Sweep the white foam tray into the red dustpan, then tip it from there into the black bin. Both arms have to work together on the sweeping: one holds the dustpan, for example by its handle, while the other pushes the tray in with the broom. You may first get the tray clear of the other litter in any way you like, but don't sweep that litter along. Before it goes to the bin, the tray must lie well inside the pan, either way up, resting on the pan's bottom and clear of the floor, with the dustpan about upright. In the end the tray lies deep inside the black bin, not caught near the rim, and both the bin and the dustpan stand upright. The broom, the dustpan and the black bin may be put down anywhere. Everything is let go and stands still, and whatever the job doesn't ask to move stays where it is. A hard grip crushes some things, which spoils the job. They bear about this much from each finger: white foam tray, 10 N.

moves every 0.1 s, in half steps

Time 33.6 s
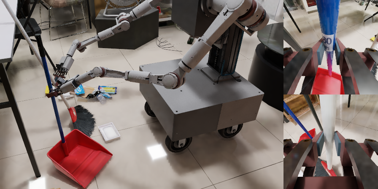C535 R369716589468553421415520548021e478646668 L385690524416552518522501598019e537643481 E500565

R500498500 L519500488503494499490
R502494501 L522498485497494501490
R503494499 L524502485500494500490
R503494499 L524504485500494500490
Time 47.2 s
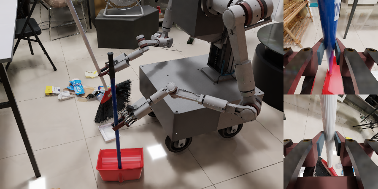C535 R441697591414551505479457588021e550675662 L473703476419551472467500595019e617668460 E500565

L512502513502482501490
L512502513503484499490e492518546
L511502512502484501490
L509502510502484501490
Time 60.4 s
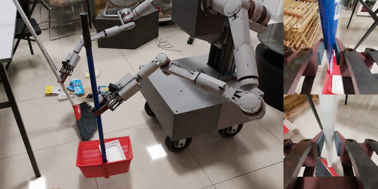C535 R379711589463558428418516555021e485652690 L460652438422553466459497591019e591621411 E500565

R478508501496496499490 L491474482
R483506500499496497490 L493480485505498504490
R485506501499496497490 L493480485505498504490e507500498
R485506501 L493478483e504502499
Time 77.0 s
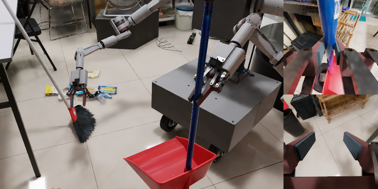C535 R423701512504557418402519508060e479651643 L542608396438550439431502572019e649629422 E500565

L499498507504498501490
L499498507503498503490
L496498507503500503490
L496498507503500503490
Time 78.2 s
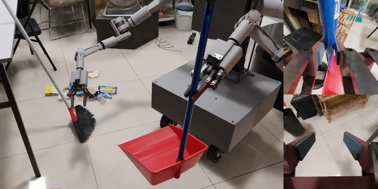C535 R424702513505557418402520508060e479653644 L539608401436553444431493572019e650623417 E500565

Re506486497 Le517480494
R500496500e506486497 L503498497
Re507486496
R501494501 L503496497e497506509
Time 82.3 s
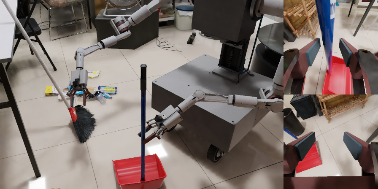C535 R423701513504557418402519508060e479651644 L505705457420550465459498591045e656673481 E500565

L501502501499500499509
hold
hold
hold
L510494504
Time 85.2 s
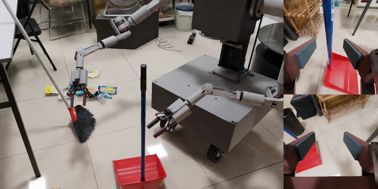C535 R423701513504557418402519508060e479651644 L515699461421550465459498591057e665675485 E500565

done
